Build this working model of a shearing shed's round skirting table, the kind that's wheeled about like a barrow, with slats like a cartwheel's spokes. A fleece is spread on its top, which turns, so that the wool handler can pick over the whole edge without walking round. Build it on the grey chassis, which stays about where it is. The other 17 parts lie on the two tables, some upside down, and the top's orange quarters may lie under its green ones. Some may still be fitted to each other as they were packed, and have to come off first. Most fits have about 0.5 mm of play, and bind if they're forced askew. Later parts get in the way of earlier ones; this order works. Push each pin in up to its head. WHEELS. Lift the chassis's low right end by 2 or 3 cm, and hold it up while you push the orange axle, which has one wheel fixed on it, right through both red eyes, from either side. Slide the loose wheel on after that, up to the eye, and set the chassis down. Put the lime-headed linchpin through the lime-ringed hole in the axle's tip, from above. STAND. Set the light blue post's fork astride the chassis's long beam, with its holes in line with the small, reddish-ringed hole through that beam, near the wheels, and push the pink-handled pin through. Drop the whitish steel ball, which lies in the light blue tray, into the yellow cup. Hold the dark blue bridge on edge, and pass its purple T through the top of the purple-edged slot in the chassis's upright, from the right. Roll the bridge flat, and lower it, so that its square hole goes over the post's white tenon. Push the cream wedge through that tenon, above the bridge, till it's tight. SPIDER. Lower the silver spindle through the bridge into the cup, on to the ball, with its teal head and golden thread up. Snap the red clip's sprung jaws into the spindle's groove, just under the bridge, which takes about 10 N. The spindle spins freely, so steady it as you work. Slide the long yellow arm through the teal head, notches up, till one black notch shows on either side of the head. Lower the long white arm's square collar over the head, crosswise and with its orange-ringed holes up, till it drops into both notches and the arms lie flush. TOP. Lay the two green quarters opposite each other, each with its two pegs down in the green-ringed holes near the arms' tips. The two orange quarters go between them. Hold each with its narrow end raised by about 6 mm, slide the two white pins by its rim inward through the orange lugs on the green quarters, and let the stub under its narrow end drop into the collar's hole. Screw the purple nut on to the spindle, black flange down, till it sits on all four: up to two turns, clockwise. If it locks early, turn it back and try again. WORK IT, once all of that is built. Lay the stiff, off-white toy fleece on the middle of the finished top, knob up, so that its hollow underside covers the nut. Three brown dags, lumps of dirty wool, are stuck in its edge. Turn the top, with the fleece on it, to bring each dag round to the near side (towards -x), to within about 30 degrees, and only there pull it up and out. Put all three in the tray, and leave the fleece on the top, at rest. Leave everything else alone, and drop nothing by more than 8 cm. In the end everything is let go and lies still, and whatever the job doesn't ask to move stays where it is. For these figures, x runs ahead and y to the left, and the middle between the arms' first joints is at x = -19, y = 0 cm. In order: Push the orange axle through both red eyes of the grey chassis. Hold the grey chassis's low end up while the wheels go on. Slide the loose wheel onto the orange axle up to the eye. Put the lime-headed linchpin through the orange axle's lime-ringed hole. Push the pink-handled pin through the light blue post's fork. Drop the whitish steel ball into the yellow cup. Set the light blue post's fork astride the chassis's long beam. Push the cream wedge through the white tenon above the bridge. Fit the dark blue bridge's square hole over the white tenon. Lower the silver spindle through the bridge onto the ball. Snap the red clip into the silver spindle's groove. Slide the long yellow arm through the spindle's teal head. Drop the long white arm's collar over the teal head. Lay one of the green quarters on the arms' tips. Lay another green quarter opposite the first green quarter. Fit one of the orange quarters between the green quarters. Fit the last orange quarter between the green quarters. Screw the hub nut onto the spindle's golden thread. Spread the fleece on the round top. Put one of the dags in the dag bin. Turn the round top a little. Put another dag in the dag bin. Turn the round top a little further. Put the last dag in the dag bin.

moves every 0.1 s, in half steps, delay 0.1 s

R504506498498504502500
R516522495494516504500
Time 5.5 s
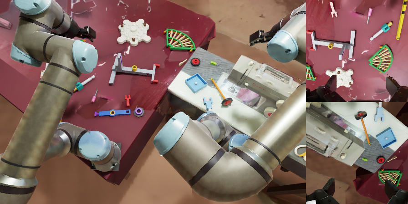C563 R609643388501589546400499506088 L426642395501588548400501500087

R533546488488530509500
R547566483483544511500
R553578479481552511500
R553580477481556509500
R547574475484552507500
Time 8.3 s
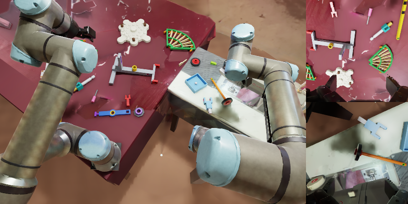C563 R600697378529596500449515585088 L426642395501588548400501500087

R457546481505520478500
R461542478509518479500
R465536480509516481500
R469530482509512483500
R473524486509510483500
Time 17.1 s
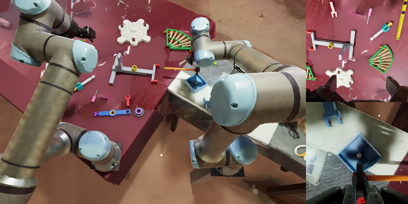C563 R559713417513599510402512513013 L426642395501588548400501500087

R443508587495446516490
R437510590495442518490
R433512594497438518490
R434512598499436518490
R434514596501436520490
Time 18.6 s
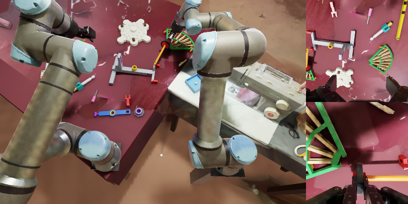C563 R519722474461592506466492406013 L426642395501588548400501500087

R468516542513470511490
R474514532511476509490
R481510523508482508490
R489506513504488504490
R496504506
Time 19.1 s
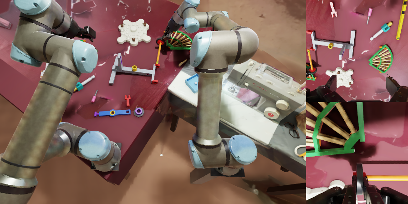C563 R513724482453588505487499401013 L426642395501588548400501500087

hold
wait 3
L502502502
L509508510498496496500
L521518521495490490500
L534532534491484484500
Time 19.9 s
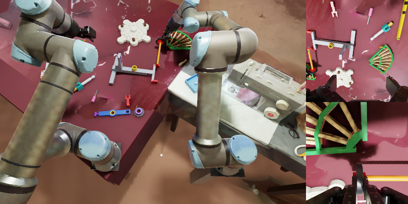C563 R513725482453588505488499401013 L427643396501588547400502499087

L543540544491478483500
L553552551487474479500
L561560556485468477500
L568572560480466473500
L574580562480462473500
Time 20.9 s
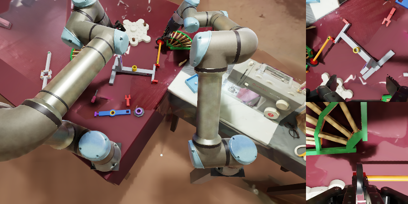C563 R513725482453588505488499401013 L455675420515595526422528444087

L580618535471450480500
L576620530471450482500
L573618522469452484500
L567616514469454486500
L561608508471456488500
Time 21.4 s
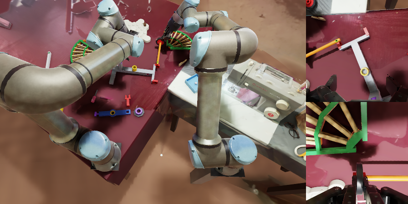C563 R513725482453588505488499401013 L472701427522597510454520413087

L554600505473460492500
L546590499476464493500
L538578498480470495500
L532562496484476497500
L524548497486482499500
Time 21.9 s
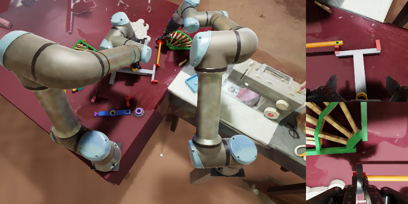C563 R513725482453588505488499401013 L483721428527596499482504402087

L514530497492490498500
L506512500
hold
hold
hold
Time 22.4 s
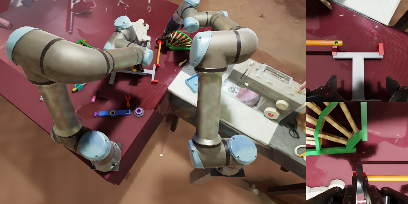C563 R513725482453588505488499401013 L485726427528596497488500401087

hold
R500500502 L502508500500498500493
R500500504 L504516502500498500493
R498500508 L506526502500500502476
R499498510 L508530502500500502482
R499498510 L508534502500500502483
R501498510 L508532504
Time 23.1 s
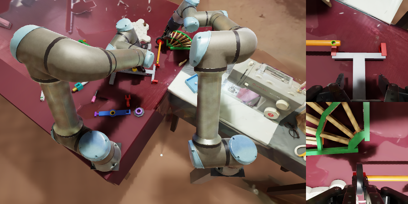C563 R513725483453588505488499401013 L487731428527596497489500401063

R501498510 L508532502500500502491
R501498512 L508530502500500502491
R501498514 L508532500500500502492
R501498512 L506524502
R501500514502500500490 L506526500
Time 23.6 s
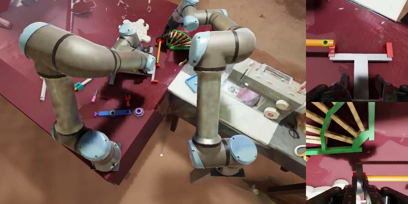C563 R513725486453588505488499401013 L488737428527596497489500401053

R501500514 L506526500
R501498514 L506524498
R501498516 L504514500
R501498518 L502508500
R501500522 L500506500500500500460
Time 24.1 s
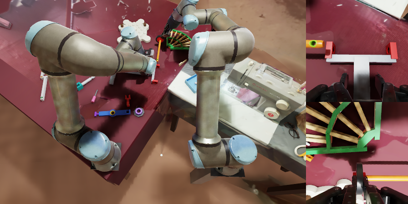C563 R513725489453588505488500401013 L490742428527596497489500401053

R501500520502498500490 L500502500500500500460
R501504516 L500498500500500498460
R501504512 L500496500500500498463
R500506506 L500490500500500494471
R500506504 L498486500500500494470
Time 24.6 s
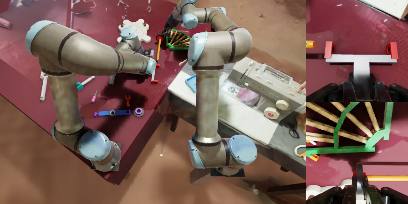C563 R513726492453588506489501401013 L490742428528596497489500401029

R502506502 L498484500500500492470
R502506502 L498486500
R502504502 L498488500500500494490
R500506502 L498488500
R500506500 L498488502500500494490
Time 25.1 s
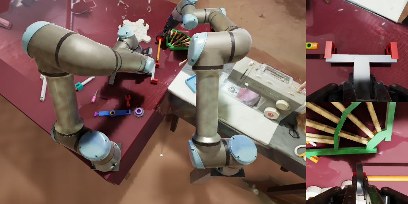C563 R513727492453588506489501401013 L489739428532595496489500401029

R500506500 L498490502
L500492502
R500502502 L500492502500500498490
R500504500 L500492502
R500506500 L500492502500500496490
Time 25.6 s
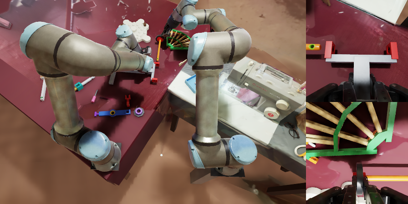C563 R513728492453588505489501401013 L489738428534594496489500401029

R500504500 L500492502
R500504500 L500492502
R500504500 L500494502
R500506500 L500496502
R500506500
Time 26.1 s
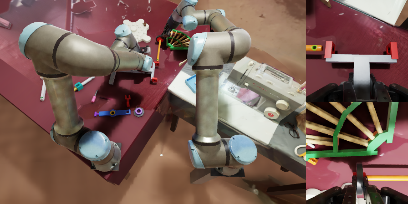C563 R513729492453588506489501401013 L489737428535593496489499401029

R500506500 L500496502
R500504500
R500506500
R500506500
R500504500
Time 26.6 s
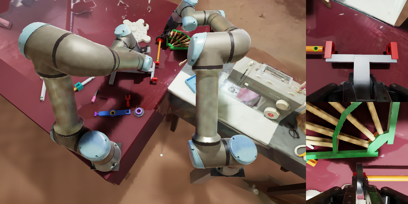C563 R513730493453588506489501401013 L489737428535593496489500401029

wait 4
R500502500
R502504498498502500490
R502504498
R502506496
R502504498
hold
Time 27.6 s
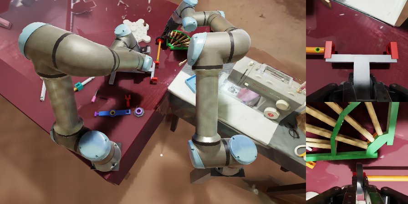C563 R513732492453588505489500401013 L489737428535593496489500401029

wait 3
R500496500
R500492500
R498492498
R498492500
R498492500
R500494500
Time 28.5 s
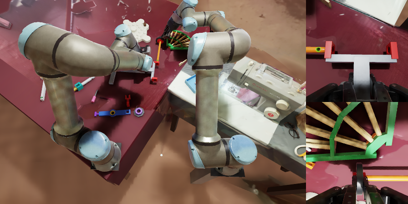C563 R513731492453588505488499401013 L489737428535593496489500401029

R500496500
R498496500
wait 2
R500498498
hold
R502500496
R500500494
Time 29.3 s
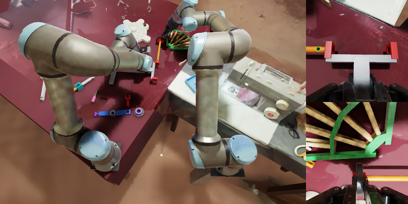C563 R513731492453588505488500401013 L489737428535593496489500401029

R500500492
R500500492
R499502488
R499502484
R497500476
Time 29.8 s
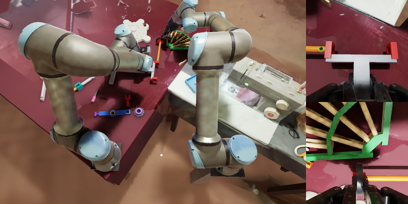C563 R513731490453588505488500401013 L489737428535593496489500401029

R496500470
R496500474
R496500474
R496502472
R496502466
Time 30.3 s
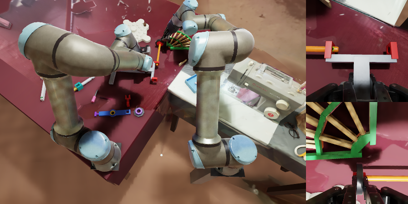C563 R512731484453588505489500401013 L489737428535593496489500401029

R496502474
R496500474
R496500472
R496500466
R496500472
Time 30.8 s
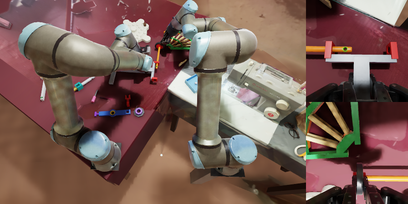C563 R511731478453588505489500401013 L489737428535593496489500401029

R498502472
R498502474
R496502472
R497500476
R497500478
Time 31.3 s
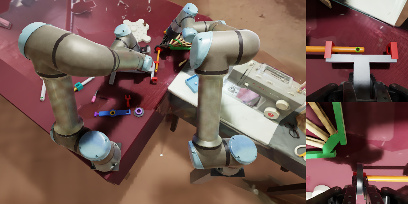C563 R511731472453588505489500401013 L489737428535593496489500401029

R499500482
R497502482
R499502484
R497502484
R499502486
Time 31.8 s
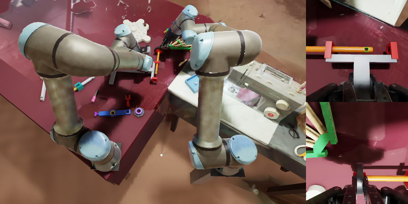C563 R510731468453588505489500401013 L489737428535593496489500401029

R499502488
R499502490
R499500490
R499500490
R499500490
